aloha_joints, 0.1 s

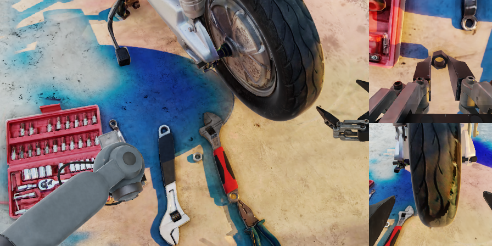R joints -101 44 52 111 41 -14 -23, 449 -359 362, 84 34 -42, 38 -93 0, 101. L joints 24 -69 48 -69 -116 21 -59, 443 84 28, 14 2 -99, 18 -98 0, 19. Camera 103 12 1191, 38 -8 -92, -20 -98 0
[0.419, -1.198, 0.842, -1.196, -2.028, 0.371, -1.036, 0.18, -1.758, 0.776, 0.915, 1.932, 0.713, -0.243, -0.403, 0.99]

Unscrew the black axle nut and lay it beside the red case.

[0.425, -1.207, 0.848, -1.173, -2.019, 0.370, -1.020, 0.00, -1.758, 0.776, 0.915, 1.932, 0.713, -0.243, -0.403, 1.00]
